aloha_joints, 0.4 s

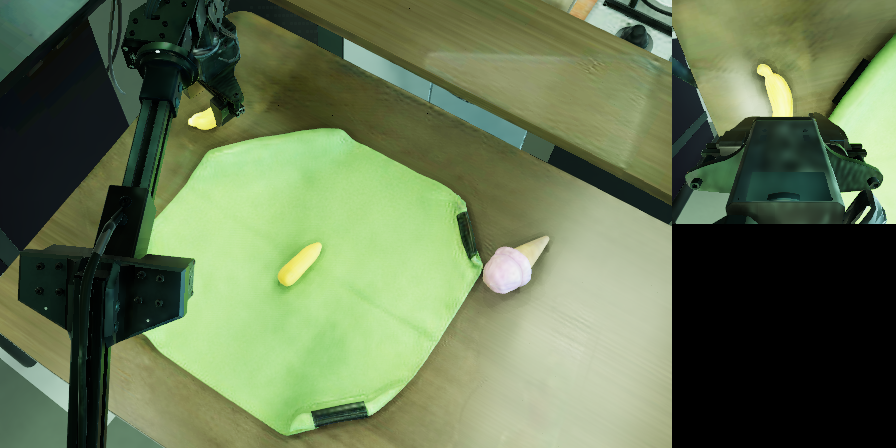R joints 27 57 -54 0 87 38, 431 222 44, 0 1 -100, -21 -98 -1, 41. Camera 105 -140 756, 36 23 -91, 55 -84 0
[0.475, 0.992, -0.935, -0.002, 1.519, 0.667, 0.73]

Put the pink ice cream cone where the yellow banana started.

[0.372, 0.828, -0.769, -0.004, 1.508, 0.653, 0.74]
